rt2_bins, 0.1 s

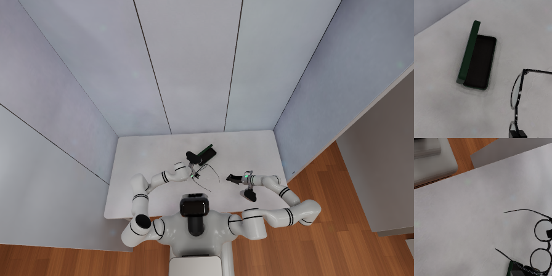R 297 -191 184, 31 58 -75, 33 67 66, 0. L 357 8 148, 27 -18 -95, -65 -76 -4, 3. Camera -114 -33 1474, 48 -3 -88, -6 -100 0

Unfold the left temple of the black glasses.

0 125 114 127 128 128 126 255 126 118 122 128 129 107 255
